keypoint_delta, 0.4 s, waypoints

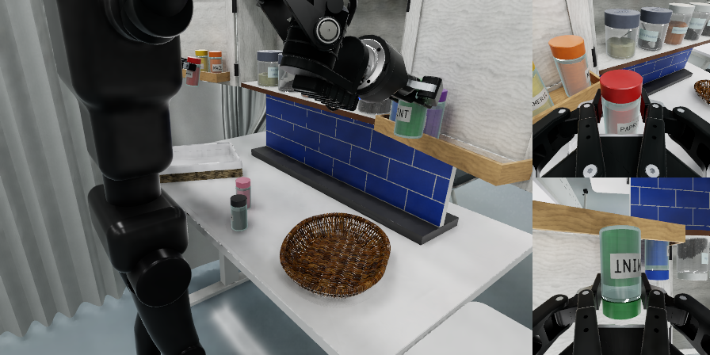R 229 119 570, 69 39 61, -66 0 75, 45. L -232 154 1221, 96 28 4, 5 -4 -100, 45. Camera 519, 0 41 91, 100 0 0

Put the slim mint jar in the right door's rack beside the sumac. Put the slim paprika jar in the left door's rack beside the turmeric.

R559492493488484517550484452 L457455567495482614488476523
